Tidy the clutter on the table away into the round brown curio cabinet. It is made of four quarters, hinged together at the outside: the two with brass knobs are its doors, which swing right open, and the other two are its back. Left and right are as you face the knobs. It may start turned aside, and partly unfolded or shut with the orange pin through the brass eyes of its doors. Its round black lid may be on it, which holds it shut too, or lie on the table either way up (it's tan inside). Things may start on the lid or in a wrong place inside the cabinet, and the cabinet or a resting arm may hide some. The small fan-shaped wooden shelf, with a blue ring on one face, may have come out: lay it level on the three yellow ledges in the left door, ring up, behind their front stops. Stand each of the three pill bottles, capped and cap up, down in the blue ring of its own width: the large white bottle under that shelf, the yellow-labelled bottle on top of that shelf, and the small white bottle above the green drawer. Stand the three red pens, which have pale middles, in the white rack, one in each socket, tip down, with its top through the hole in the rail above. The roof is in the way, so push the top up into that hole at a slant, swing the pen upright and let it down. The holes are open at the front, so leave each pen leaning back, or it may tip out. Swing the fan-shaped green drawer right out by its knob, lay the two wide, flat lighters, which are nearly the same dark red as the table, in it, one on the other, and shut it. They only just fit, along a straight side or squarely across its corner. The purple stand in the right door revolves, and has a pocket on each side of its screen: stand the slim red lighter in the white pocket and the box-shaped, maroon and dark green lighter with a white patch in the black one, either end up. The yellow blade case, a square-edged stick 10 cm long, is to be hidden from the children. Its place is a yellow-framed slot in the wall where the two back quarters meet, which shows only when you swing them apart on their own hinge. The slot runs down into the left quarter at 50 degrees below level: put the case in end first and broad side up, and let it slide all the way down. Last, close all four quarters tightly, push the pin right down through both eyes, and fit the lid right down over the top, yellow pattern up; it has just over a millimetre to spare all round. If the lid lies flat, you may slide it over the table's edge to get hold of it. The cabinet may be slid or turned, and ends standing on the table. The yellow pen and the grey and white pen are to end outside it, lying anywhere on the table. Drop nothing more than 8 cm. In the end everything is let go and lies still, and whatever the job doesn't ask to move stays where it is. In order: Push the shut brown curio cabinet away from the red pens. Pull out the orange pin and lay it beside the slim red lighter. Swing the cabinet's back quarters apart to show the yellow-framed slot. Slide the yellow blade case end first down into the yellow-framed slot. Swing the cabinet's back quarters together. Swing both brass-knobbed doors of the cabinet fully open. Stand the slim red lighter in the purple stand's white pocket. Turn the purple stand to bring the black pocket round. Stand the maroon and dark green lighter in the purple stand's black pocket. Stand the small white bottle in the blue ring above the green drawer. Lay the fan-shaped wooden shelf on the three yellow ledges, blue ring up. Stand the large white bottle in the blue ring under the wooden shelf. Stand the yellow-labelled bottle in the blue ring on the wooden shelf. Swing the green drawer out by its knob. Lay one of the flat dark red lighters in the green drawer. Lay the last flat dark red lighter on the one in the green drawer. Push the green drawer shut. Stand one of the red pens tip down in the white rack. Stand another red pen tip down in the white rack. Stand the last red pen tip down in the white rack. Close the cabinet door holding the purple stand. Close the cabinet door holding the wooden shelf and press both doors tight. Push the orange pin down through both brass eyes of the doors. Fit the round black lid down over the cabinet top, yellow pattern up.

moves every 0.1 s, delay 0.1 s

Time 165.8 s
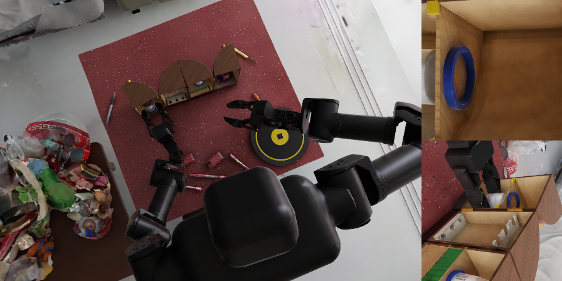C582 R512788313414547521523500597039e637718278 L438820328452513587588500548039e454765211

L499498501
L499498501
L499497500500500501496
L500497501
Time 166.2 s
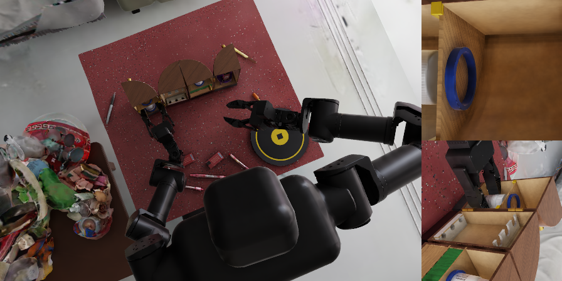C582 R512788313414547521523500597039e637718278 L438820329452514587588501548045e454765211

L500497501
L500497501
L500498501
L500498501
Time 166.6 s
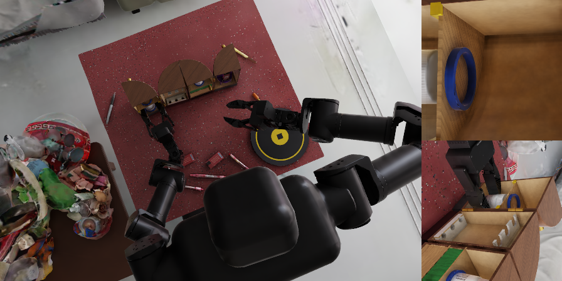C582 R512788313414547521523500597039e637718278 L438820329452514587588502548042e453765211

L500498501
L505497492
L510497482
L515500476
L516501476
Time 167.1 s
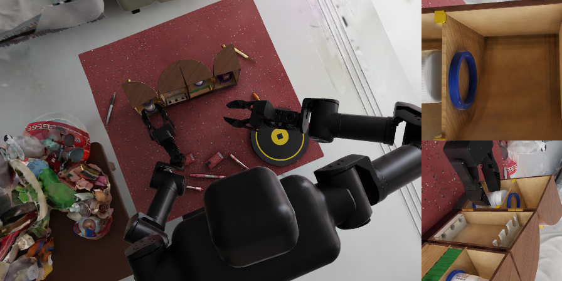C582 R512788313414547521523500597039e637718278 L440820324452513586587502549041e452765207

L517498472498502500509
L517497468495504501509
L512497479497504500507
L512494479493506501500
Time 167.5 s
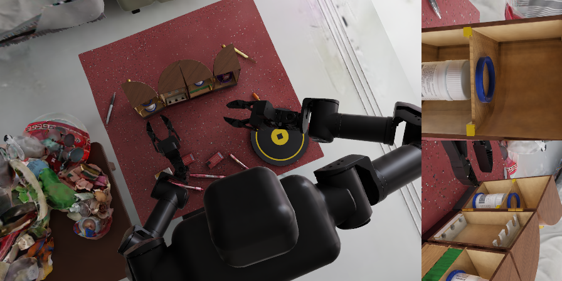C582 R512788313414547521523500597039e637718278 L445820313454517587589505546048e447764196

L512492473488509503500
L509492478492507502500
L512492478492507501500
L513493470487509503500
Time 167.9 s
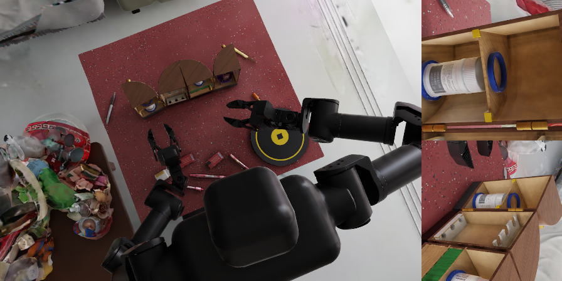C582 R512788313414547521523500597039e637718278 L448818304461527588592513537049e437758187

L509492477491507502500
L511491479491508501500
L511493473487510503500
L511492470485512504500
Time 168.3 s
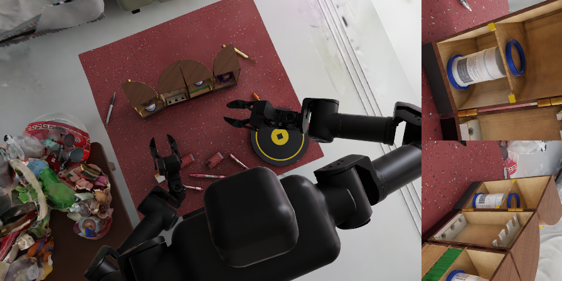C582 R512788313414547521523500597039e637718278 L451817294469541586595522523049e427750180

L512492473485512503500
L510493476485512503500e480477494
L508492479486511504500e483480497
L506493481486511504500
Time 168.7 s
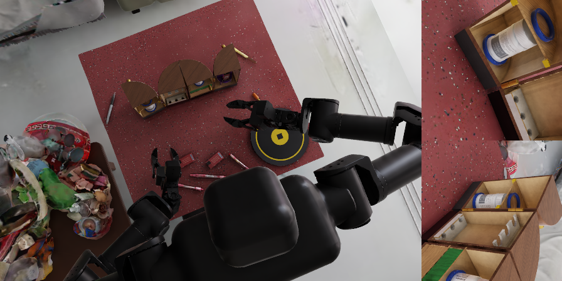C582 R512788313414547521523500597039e637718278 L454816282480559578595530501049e416740177

L506494482485511504500
L505493485486511504500
L505493486486511503500
L503494487486511504500
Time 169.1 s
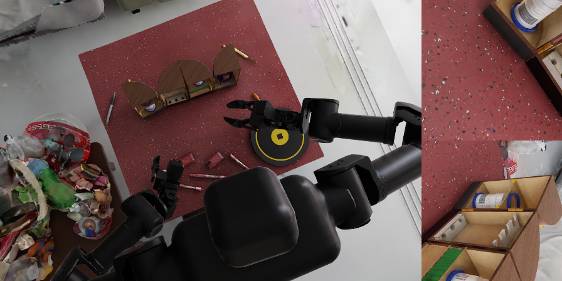C582 R512788313414547521523500597039e637718278 L457816272488576564592533479049e411734180

L503494488486512504500
L503495489486512504500
L502495491486511504500
L502496492486511504500
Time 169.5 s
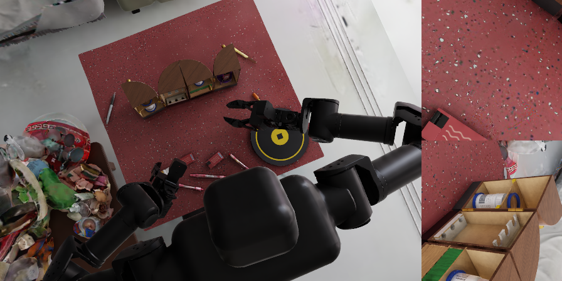C582 R512788313414547521523500597039e637718278 L457816265492588546585530456049e409734186

L501497494487511504500
L499499497487510504500
L497500499486510505500
L495501502486511505500e494488554
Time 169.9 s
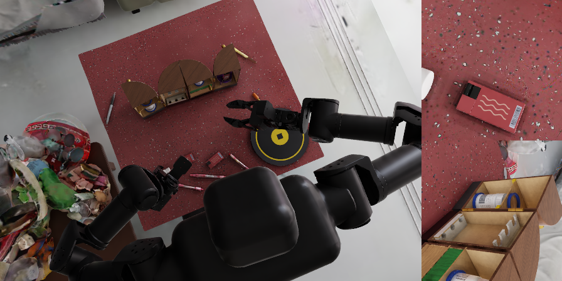C582 R512788313414547521523500597039e637718278 L458817259494596526575522438049e411738198

L493503504486511505500
L491504505486511506500
L492504504486511505500
L493502504491507504500
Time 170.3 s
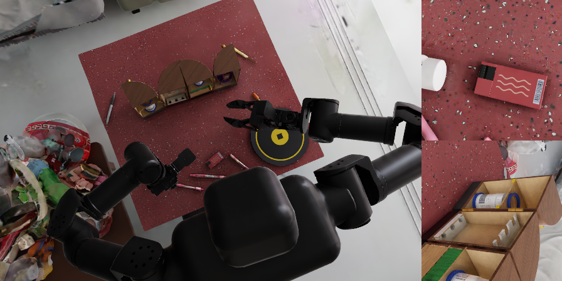C582 R512788313414547521523500597039e637718278 L457818259491599505564510424049e409732219

L492502505492507504500
L495505501488509504500e509475543
L495502504492507504500
L494500505498503502500
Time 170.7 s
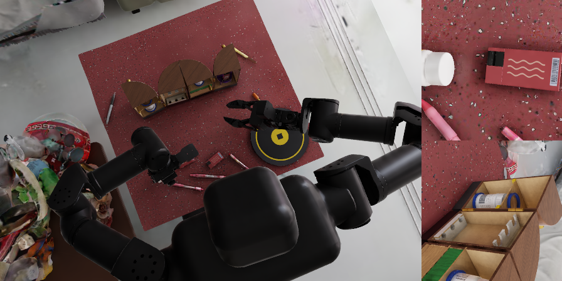C582 R512788313414547521523500597039e637718278 L455820259487599491555500417049e411724233

L498500501
hold
hold
hold
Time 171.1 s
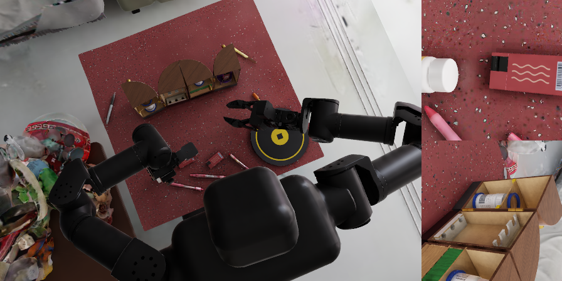C582 R512788313414547521523500597039e637718278 L454820260486598490554499416049e412722236

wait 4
L497514499
L493527497
L494531490
L494528491e503498506
L496520494e503494510
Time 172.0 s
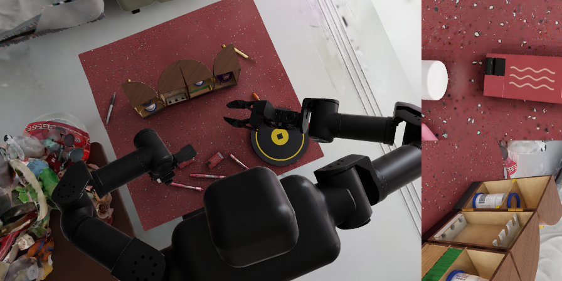C582 R512788313414547521523500597039e637718278 L453829259486599491554500416049e412724235

L495512498
L498506499500501501469
L500502499499500501469
L500501499499500500475
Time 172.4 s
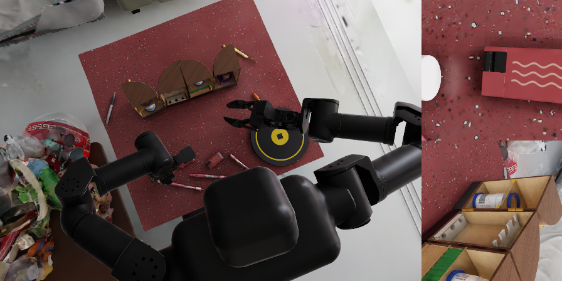C582 R512788313414547521523500597039e637718278 L452834258485598491553500415040e412723237

L500501499500500500483
L500501500500500500483
L500501499500500500483
L500476501501499499490
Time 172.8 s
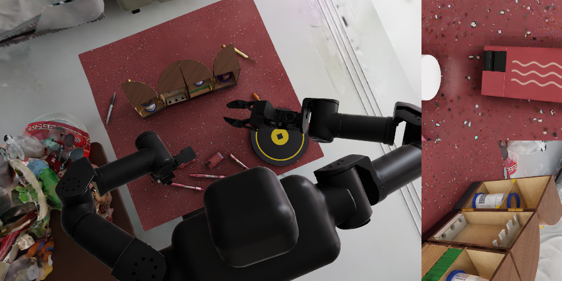C582 R512788313414547521523500597039e637718278 L452834258485598491553500415036e412722237

L500453503502498499490
L499459517510494498490e482474489
L499478523516490496490e482480483
L496489519515488496490
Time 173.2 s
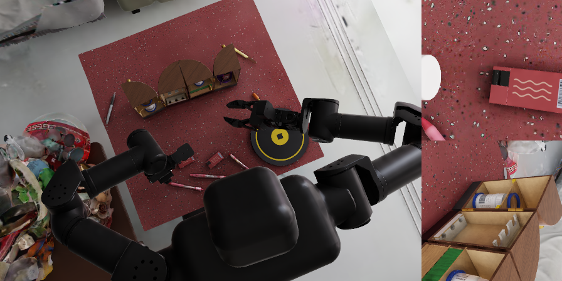C582 R512788313414547521523500597039e637718278 L452821262488599499559506419036e407716233

L498492518515489496490
L499492519516489496490
L499493517515489495490
L499493518515489495490
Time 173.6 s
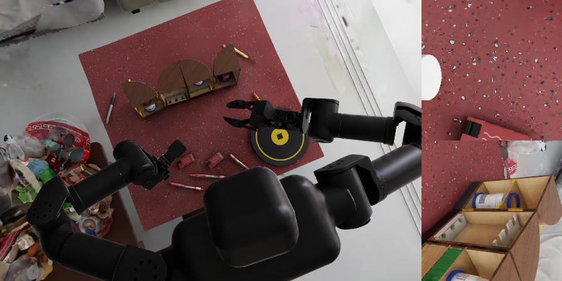C582 R512788313414547521523500597039e637718278 L450817270492598520571520433036e402714223

L499492518515488495490
L499492517515488495490
L499493518515489496490
L499493517515489496490
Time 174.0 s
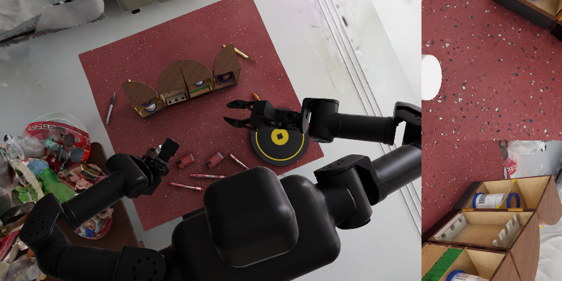C582 R512788313414547521523500597039e637718278 L449814279492591541583529452036e399714212

L499493517515489495490
L499494517515489495490
L499494517515489496490
L498494516515488496490
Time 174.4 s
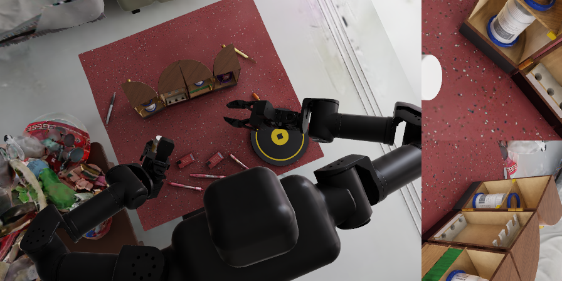C582 R512788313414547521523500597039e637718278 L449810287489579560591533473036e399717206

L497495516515488495490
L498495517515489495490
L498495517515489496490
L498495518515489496490
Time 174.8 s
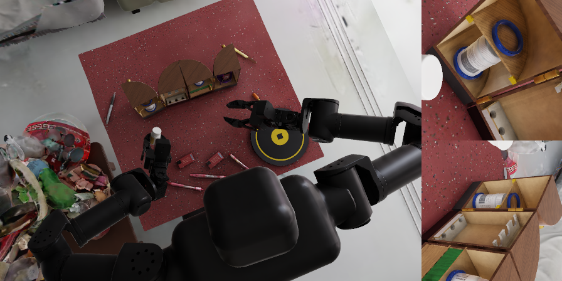C582 R512788313414547521523500597039e637718278 L448806295482564574595531496036e401722204

L498496517515489495490e512524499
L498495518515488495490e514526500
L498496517514488495490
L498495518515489496490
